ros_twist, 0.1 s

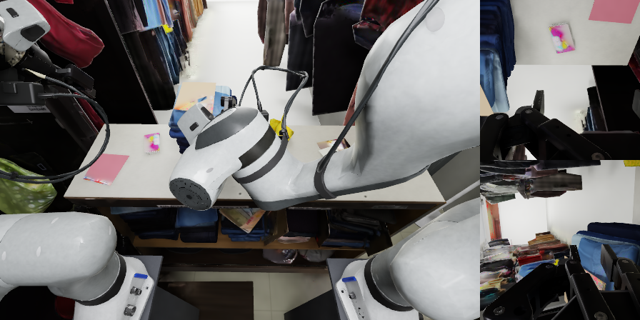R 372 32 321, 94 -15 -31, -31 4 -95, 28. L 348 416 394, 47 2 -88, -1 100 2, 88. Camera -106 2 705, 63 2 -78, 1 -100 -1

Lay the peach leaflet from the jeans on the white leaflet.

right_twist: {linear: {x: 0.017, y: 0.229, z: -0.051}, angular: {x: -0.01, y: -0.29, z: 0.32}}
right_gripper: {position: 0.028}
left_twist: {linear: {x: 0.000, y: 0.000, z: 0.000}, angular: {x: 0.00, y: 0.00, z: 0.00}}
left_gripper: {position: 0.088}
